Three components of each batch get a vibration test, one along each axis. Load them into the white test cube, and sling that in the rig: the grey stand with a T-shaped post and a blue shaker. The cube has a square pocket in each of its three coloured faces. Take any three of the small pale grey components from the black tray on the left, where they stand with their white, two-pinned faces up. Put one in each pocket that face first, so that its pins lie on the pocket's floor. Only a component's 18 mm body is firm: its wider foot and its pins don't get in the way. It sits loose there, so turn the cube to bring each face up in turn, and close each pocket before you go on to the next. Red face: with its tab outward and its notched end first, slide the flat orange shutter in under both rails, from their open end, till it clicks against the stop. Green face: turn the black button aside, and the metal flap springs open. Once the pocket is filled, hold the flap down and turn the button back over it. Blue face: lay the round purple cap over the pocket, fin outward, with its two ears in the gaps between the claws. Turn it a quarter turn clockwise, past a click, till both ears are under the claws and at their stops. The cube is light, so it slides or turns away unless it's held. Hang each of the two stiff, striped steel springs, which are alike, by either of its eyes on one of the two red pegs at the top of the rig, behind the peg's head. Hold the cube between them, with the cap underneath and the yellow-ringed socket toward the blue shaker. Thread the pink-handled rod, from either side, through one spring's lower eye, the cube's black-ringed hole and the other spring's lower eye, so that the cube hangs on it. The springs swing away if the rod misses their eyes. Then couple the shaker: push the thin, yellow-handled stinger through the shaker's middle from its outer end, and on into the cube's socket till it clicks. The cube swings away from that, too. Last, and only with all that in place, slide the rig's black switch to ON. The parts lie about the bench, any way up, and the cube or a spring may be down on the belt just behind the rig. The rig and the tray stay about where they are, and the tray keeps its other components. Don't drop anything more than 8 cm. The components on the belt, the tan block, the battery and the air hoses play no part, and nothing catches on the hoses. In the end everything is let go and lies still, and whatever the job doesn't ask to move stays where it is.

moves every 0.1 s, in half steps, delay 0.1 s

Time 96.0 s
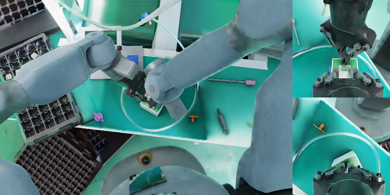C579 R513762297499600499416499446007e558610311 L509761301554578470450502414029e412656272

R498500500500462500494e508508505 L496504498
R498500500500462500494e517512506 L496504498
R498500500500464500494 L496504498
R498500500500464500494 L496504498
R498500500500476500494 L496504498
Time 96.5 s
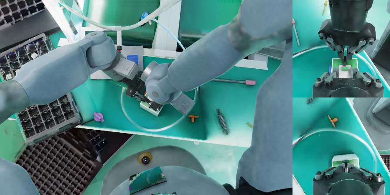C579 R513762298499600499443499418007e559611312 L509761301554578470450502414029e412656272

R498500500500486500494e514510505 L496504498
R498500500500492500494e516512506 L496504498
L496504498
L496504498
L496504498
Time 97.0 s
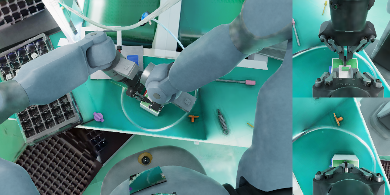C579 R514762298500600499448499414007e560611312 L509761301554578470450502414029e411655272

L496504498
L496504498
L496504498
L496504498
L496504498
L496504498
L496504498
L496504498
L496504498
R498500500500500502514 L485480505
R498500500500500502514 L475456511
R504474500498504500511 L458444522504502500500
R506448501496508500500 L447446523508504503500
R505460507496512502500 L434466515511504507500
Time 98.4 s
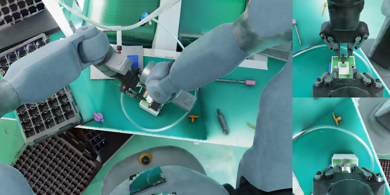C579 R512756298498600498446497416019e563610311 L500753303552580470449502414029e407650269

R507488507494516501500 L433482511513506507500
R510500505492518501500 L431490507513508507500
R509500507494514501500 L453490505510506505500
R512502505494514501509 L453490507509504507500
R509504507490518501509 L441494508513506509500
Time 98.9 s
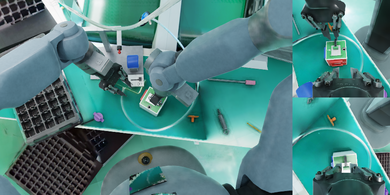C579 R512754299494600492436490424022e569608309 L484751305545586476444507418029e401643263

R509506509490522501506 L431492511513508509500
R509504509494516499500 L455492505508506505500
R510504505492514499511 L453496507510504505500
R510504505490518501511 L439498508511508509500
R511506509490522501508e504500498 L429496509511508509500
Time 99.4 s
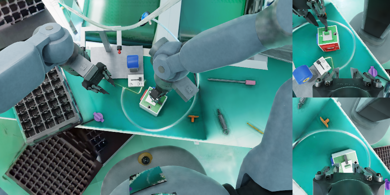C579 R512755301490598486425483437036e573609310 L468752308537591483439510422029e396639257

R512506505492516499500e494494497 L455494507510506505500
R511504509492514497511 L451498507509504507500
R507504507490518499511 L441500508511508509500
R509506509490520499507 L429500511511508509500
R512506505492514499500 L455496507507504507500
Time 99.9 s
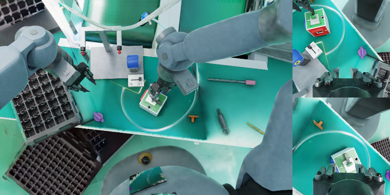C579 R512755302486597480417478450048e574610310 L454753309530595489433512427029e392637252

R510504505490514499511 L455498507507504507495
R510504505488518499511 L441500510511508509495
R509506509488520499508e496502502 L427504511511508511500
R510506505490514497500e492498501 L455500505507506507500e493484485
R511506507492514497511 L455500507507504507500e493484485
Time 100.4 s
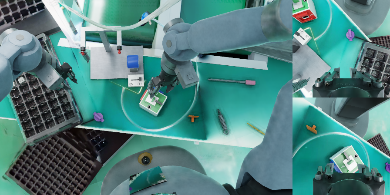C579 R512756304482595473410473465059e575612310 L439754311521598495428512432025e388635247

R510504505488518497510 L438502512511508509500
R514506505486520497507 L431504511511508511500
R511506507492514497500 L453502505507504507500
R511506507490514497511 L455502507507504507500
R510504505486516497511 L441506510509508511500
